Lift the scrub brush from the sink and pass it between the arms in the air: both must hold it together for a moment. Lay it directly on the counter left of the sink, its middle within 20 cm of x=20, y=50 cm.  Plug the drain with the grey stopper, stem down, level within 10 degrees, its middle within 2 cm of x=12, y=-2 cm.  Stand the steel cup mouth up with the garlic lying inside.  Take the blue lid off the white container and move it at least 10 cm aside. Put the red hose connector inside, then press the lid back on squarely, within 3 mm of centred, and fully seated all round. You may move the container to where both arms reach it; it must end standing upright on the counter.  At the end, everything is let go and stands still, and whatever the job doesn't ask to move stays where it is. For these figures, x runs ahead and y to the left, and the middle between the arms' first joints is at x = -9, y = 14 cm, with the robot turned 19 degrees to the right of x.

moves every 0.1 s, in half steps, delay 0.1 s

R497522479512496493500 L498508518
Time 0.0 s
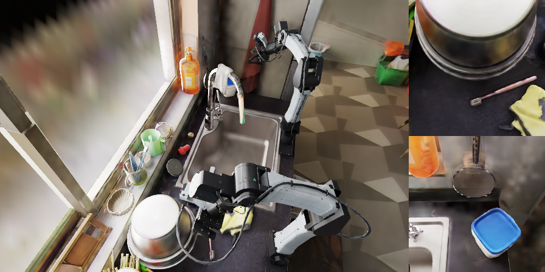C547 R563666551420554526528496596098 L496670329458590512529501596098

R494542458520494487500 L495516537501500503500
R493546451524492485500 L492520542
R491534447537490483500 L489518543502498508500
R491530454545490481500 L486510541501494513500
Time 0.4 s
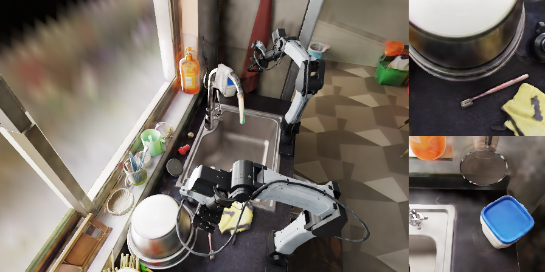C547 R562676542423558527524487596098 L496675337460591514532500595098

R492534457540490483500 L486508536503494514500
R492536460541490481500 L484506540503494514500
R493540462543490480500 L481508540503494514500
R493538462540492483500 L483506539501494513500
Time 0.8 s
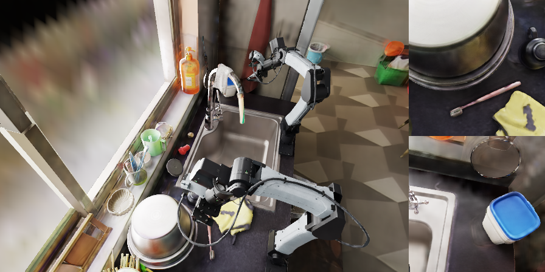C547 R560685532427561531515469594098 L495679344458589515533500594098

R494538461540492483500 L481508540501494513500
R493536462542492482500 L480510542503494514500
R494536468540494483500 L483510539502494511500
R494538465540494483500 L481512540502494511500
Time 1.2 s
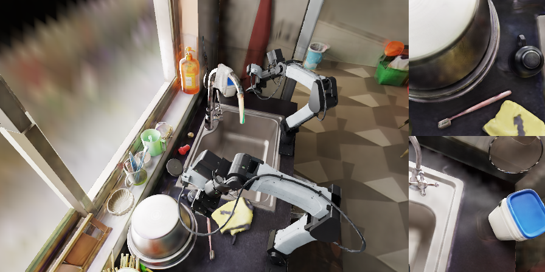C547 R559692524430562536506455589098 L495681351456588516534500594098

R495538466542494482500 L479512544501492513500
R496536469539496484500 L479516541502494511500
R496536469540496483500 L478520543501494510500
R496536469541498484500 L477520544501492510500
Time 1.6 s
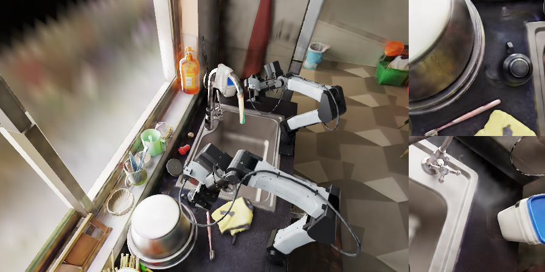C547 R557702514434562542494440580098 L494684359453586517534500594098

R497534472539498484500 L478518543501494510500
R499536471539500484500 L478520545502494508500
R498536473541500484500 L477520544502494511500
R497534475539500487500 L478518543502494511500
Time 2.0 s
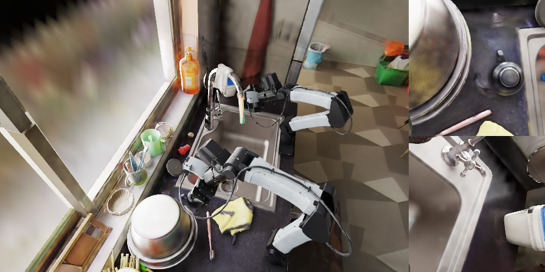C547 R555710506436561546483430569098 L493687365451585518534500594098

R498532473537502486500 L479520544501494510500
R497528472536502488500 L477518544502494511500
R495524471533502490500 L479518544502494508500
R498526466526502488500 L480520542502494508500
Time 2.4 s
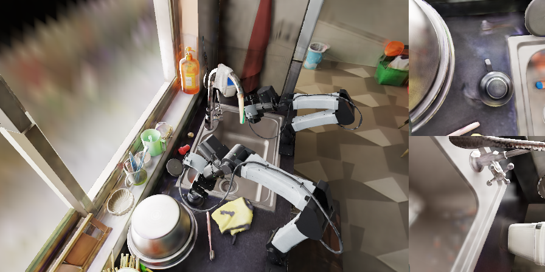C547 R554719495437560550468422554098 L491691374449584519535500594098

R496524462523502491500 L480518542502494508500
R491526451519498488500 L479518544502494511500
R497518475513506494500 L482514529501494510500
R497516475510506495500 L480516528502496508500
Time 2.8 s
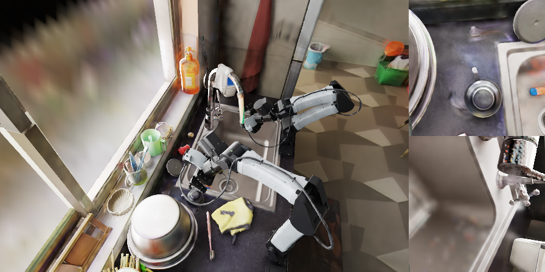C547 R552724486439562548456422544098 L490694380447583519535500594098

R494516465509502494500 L479516529502496508500
R487522442508494491500 L478522538501496510500
R489514455506498494500 L482520531500496507500
R485506457505498496500 L481522530500496507500
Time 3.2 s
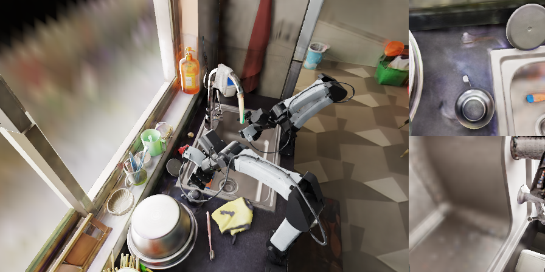C547 R552732477443567547444426538098 L489697385446582520535500593098

R479504451504498498500 L477522528502496508500
R475510434504492493500 L476526534502498511500
R480508449505496496500 L480522528502498508500
R482508450503496495500 L479522529502498508500
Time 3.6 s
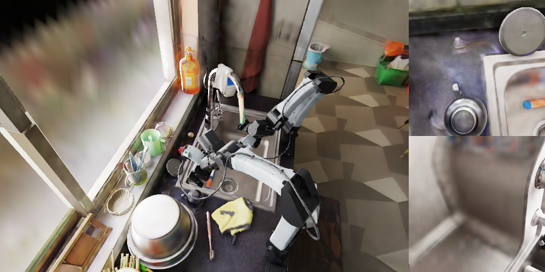C547 R549736466445571544435430531098 L487701389445580521536500593098

R479510447503494495500 L477520533502498511500
R477520431505488489500 L475526539502498511500
R483514449504492493500 L479524529502498508500
R481518448504492490500 L477524528502498508500
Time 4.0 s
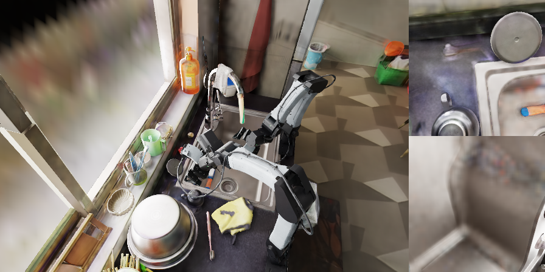C547 R547740457447574542429434525098 L485704394443579523537500593098

R480522442504490490500 L476522530502498508500
R475532427505486484500 L476528537502498511500
R484524447502490489500 L481524530502498508500
R477528454504490490500 L480522532504498509500
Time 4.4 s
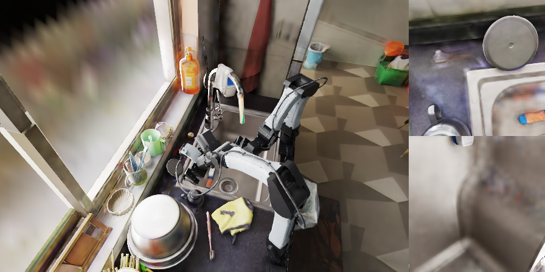C547 R543745448449576540423439518098 L483708398442578524538500592098

R470536457508490488500 L477522533502498511500
R458548447510486485500 L474528538502498511500
R447554450510484488500 L474532540502500511500
R442554456509484489500 L474526540502500511500
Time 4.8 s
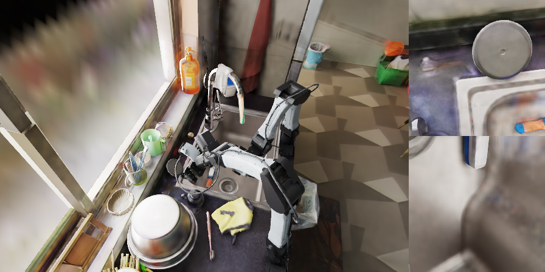C547 R537754440453578540417445511098 L481714404441576525539500592098

R443554466512484489500 L474520540504500512500
R454540475510486492500 L476512534504498512500
R460532481509488494500 L477506533505498510500
R467528488509490494500 L476500530505498510500
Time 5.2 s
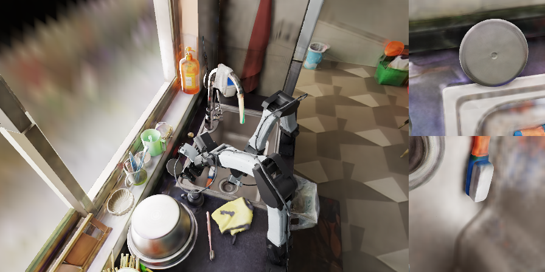C547 R530761435453579540415448503098 L479718407440575526540500592098

R469528490510492492500 L476496530505498510500
R474526493510494492500 L477496528505498510500
R479522496509494494500 L479496525504498509500
R484518499508496495500 L482494521504498509500
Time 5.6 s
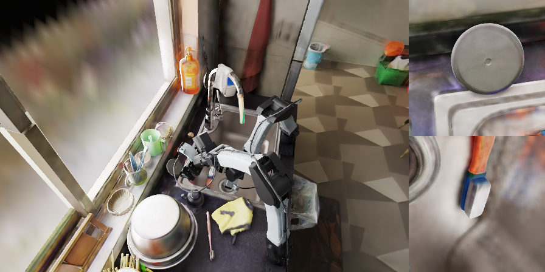C547 R525765432453579540414449499098 L478720410439574527540500592098

R489516502508496495500 L483494520504498509500
R488516504508498495500 L483492520504498509500
R486514503508498495500 L483494520502498508500
R486514503508498495500 L484496518502498508500
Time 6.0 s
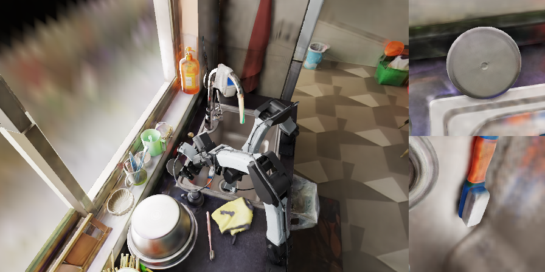C547 R523767431453579540413450496098 L477721411438574528540499592098

R492512505508498495500 L485494516502498508500
R496508507508500495500 L487492513502498508500
R499506509507500497500 L488492511500498507500
R501504510507500497500 L486492510500498507500
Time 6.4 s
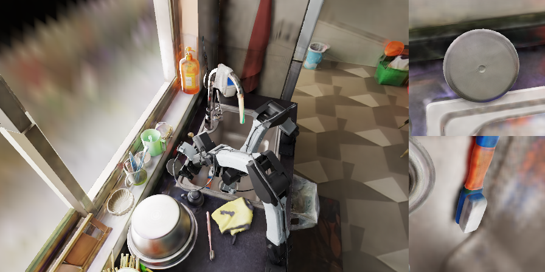C547 R522768430453579540413450496098 L477721412438573528540499592098

R502504511507500497500 L486492510500498507500
R502504511507500497500 L490494508
R502502511507500497500 L494494506
R501500510 L496496502
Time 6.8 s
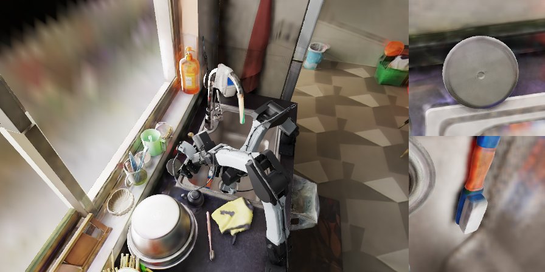C547 R522769431454579541413451495098 L476720413436572527539500592098

R500498507
R500498504
hold
hold
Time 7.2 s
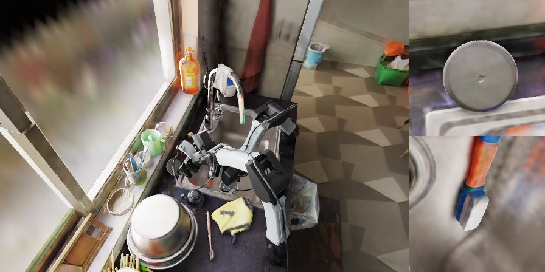C547 R522768432454578542413452494098 L476720413435571527540500592098

hold
hold
hold
R496520510493504500463 L486518508501498498500
R492542521488506500463 L471536515501494498500
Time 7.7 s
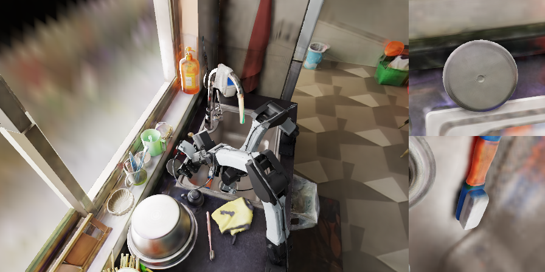C547 R522769433454578543413452495072 L475721414435571527540501592098

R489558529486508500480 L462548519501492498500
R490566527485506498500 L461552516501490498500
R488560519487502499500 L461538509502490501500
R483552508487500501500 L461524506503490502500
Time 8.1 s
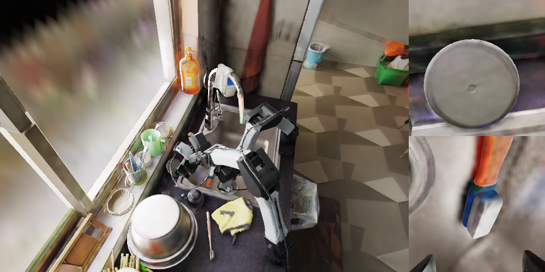C547 R521778439458580543411453500062 L471729418436573525538502592098

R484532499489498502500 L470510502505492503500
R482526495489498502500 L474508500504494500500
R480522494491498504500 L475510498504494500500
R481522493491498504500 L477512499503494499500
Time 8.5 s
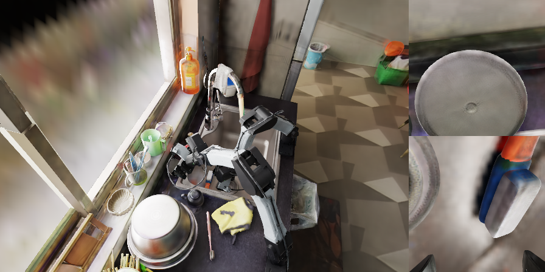C547 R519783441458581542412453502062 L467731419435572525537501593098

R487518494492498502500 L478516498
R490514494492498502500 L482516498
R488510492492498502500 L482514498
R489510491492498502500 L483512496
